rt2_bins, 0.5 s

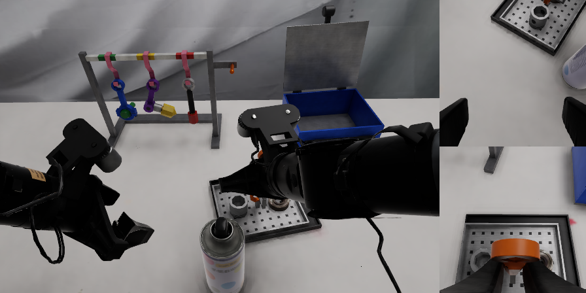R 336 -65 117, 65 14 -74, 19 -98 -2, 16. L 252 141 138, 41 -41 -82, -70 -71 0, 83. Camera 16 -12 480, 73 4 -68, 1 -100 -5

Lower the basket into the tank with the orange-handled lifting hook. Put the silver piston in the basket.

0 137 130 129 128 128 128 255 128 128 128 128 128 128 39
